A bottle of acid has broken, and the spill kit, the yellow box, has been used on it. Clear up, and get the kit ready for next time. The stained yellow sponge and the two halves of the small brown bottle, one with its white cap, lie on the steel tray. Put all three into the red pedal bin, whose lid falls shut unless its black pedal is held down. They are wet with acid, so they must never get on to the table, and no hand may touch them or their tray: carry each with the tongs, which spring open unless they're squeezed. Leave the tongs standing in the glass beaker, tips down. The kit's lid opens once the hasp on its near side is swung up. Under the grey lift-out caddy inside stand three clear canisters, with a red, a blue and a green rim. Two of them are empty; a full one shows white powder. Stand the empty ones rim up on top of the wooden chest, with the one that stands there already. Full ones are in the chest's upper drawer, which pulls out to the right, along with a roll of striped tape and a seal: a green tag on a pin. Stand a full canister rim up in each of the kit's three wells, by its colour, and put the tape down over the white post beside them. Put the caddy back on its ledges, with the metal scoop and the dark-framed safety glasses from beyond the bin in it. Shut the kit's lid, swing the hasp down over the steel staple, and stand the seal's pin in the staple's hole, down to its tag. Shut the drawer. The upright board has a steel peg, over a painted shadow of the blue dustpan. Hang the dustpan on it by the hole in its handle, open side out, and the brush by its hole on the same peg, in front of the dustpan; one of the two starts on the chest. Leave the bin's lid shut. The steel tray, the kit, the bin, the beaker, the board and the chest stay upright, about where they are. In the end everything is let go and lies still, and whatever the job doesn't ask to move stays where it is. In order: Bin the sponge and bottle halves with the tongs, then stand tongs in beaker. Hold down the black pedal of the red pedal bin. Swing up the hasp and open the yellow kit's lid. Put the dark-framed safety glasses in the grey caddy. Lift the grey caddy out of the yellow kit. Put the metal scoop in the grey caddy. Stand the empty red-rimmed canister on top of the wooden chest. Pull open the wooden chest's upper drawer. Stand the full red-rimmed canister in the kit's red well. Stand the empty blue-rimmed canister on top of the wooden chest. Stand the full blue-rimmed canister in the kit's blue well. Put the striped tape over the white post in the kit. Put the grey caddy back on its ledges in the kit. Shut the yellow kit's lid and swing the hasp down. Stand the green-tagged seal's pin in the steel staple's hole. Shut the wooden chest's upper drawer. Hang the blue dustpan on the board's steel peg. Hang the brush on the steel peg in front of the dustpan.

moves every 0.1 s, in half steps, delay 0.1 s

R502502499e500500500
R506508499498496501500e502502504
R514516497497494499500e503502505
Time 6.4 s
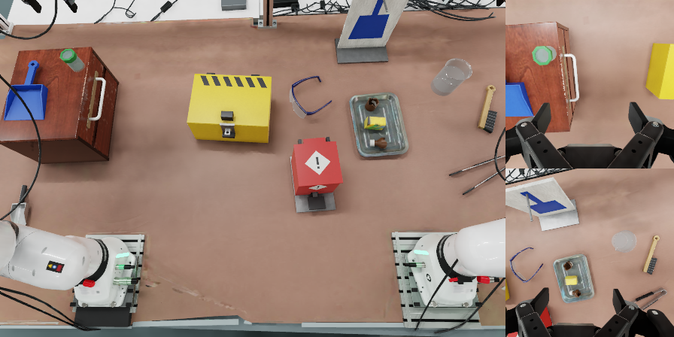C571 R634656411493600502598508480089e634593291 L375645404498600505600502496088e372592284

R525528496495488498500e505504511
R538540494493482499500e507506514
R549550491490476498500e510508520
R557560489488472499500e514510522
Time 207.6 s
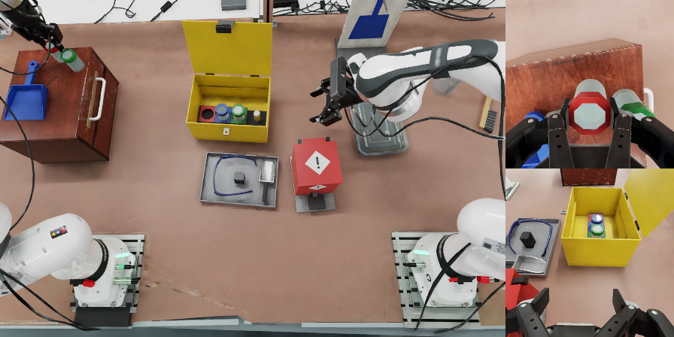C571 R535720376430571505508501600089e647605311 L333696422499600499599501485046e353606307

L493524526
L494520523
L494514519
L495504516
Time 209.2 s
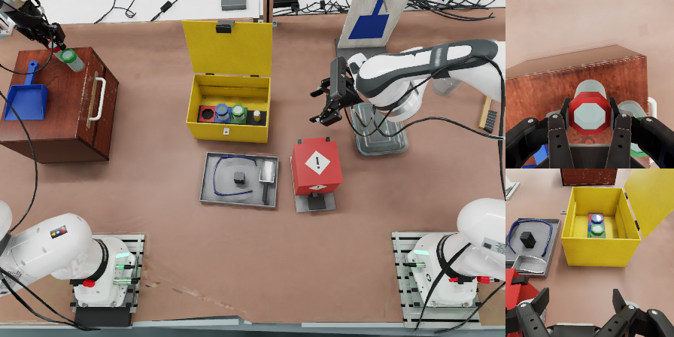C571 R535720376430571505508501600089e647605311 L332698425500600500599500485046e352608310

hold
hold
L500500500500500500520
L500500500500500500520
L500500500500500500520
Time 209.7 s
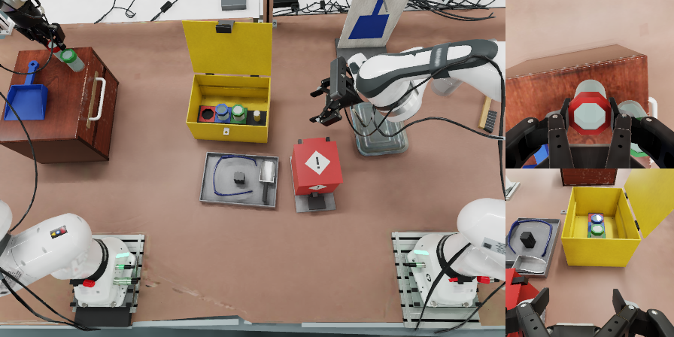C571 R535720376430571505508501600089e647605311 L332698425500600500599500485050e352608310

L500500500500500500513
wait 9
L499474498
L501446497
L515428490500500504500
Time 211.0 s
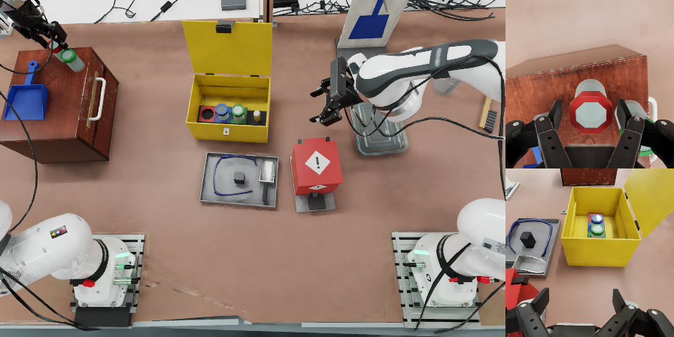C571 R535720376430571505508501600089e647605311 L332698425500600500599500485066e352608309

L529418481502498508500
L553440462502496513468
L569462445501492520468
L577484434500490522470
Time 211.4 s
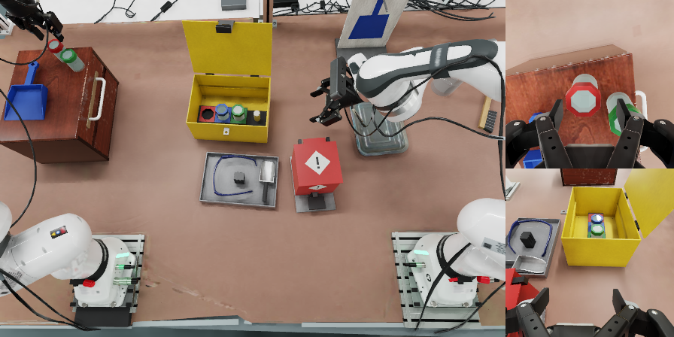C571 R535720376430571505508501600089e647605311 L336688425498600501599502485055e354605307

L581498425501490524488
L580504424503488523500
L577506423505488524500
L557504435505490520500
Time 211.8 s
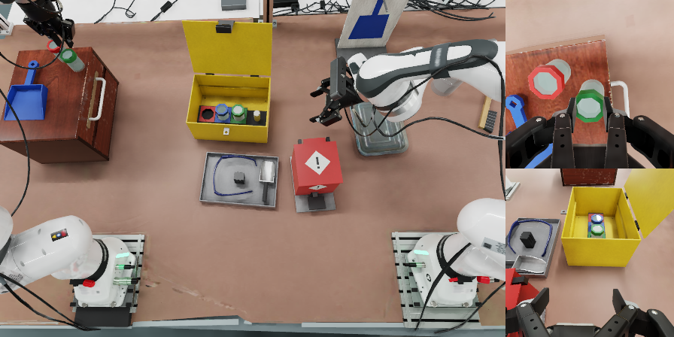C571 R535720376430571505508501600089e647605311 L350688417487599498598513488034e361600301

L555502436505490520500
L557502435506490521500
L567504433507490523500
L556502443507492519500
